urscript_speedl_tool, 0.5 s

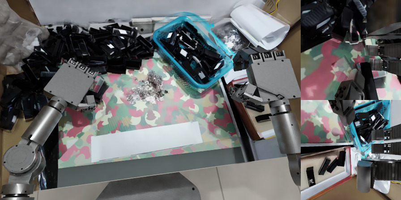R 342 485 275, -6 96 29, -38 24 -89, 50, tips -59 -62 140, -71 -119 138, -47 -137 137, -6 -90 64. L -146 628 264, -4 100 -4, -9 4 99, 19, tips -56 93 117, -60 124 119, -31 133 119, -11 105 34. Camera 655, 12 92 36, 99 -13 0

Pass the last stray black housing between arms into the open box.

speedl(in_tool([-0.186, 0.162, 0.013, -0.08, -0.46, -0.05]), a=5) # right
rq_move(144) # right
set_thumb([0.000, 0.000, 0.000]) # right
set_index([0.000, 0.000, 0.000]) # right
set_middle([0.000, 0.000, 0.000]) # right
set_ring([0.000, 0.000, 0.000]) # right
speedl(in_tool([-0.128, -0.062, -0.129, 0.20, -0.30, 0.16]), a=5) # left
rq_move(218) # left
set_thumb([0.000, 0.000, 0.000]) # left
set_index([0.000, 0.000, 0.000]) # left
set_middle([0.000, 0.000, 0.000]) # left
set_ring([0.000, 0.000, 0.000]) # left
